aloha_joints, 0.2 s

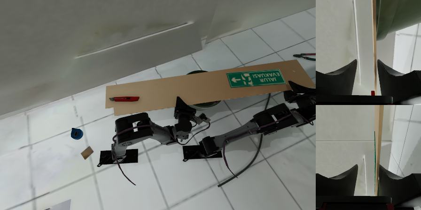R joints -77 138 100 47 -78 99, 283 -700 208, 100 1 3, 3 2 -100, 43. L joints -79 109 46 63 -68 93, 236 -111 187, 98 -21 0, 1 4 -100, 43. Camera -173 11 945, 46 -1 -89, -6 -100 -2
[-1.385, 1.896, 0.810, 1.094, -1.183, 1.620, 0.49, -1.349, 2.415, 1.742, 0.820, -1.362, 1.730, 0.50]

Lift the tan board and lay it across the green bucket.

[-1.384, 1.919, 0.787, 1.106, -1.207, 1.569, 0.51, -1.345, 2.474, 1.725, 0.828, -1.281, 1.674, 0.52]
